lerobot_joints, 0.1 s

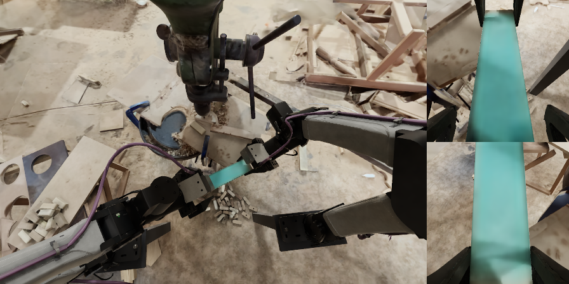R joints 14 100 48 -46 -52 -100, 196 -123 63, -28 74 -61, 94 35 -1, 43. L joints -62 72 23 11 5 4, 144 9 90, 29 -73 -62, -93 -37 0, 72. Camera 86 -7 614, 34 -4 -94, -10 -100 1
{"right_j1.pos": 14.2, "right_j2.pos": 99.8, "right_j3.pos": 47.5, "right_j4.pos": -46.0, "right_j5.pos": -51.7, "right_j6.pos": -100.3, "right_grip.pos": 49, "left_j1.pos": -61.5, "left_j2.pos": 72.2, "left_j3.pos": 22.5, "left_j4.pos": 11.2, "left_j5.pos": 5.4, "left_j6.pos": 4.4, "left_grip.pos": 80}

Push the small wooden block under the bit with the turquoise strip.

{"right_j1.pos": 14.2, "right_j2.pos": 99.8, "right_j3.pos": 47.5, "right_j4.pos": -46.0, "right_j5.pos": -51.7, "right_j6.pos": -100.3, "right_grip.pos": 37, "left_j1.pos": -62.0, "left_j2.pos": 75.4, "left_j3.pos": 25.3, "left_j4.pos": 11.4, "left_j5.pos": 5.1, "left_j6.pos": 4.0, "left_grip.pos": 79}
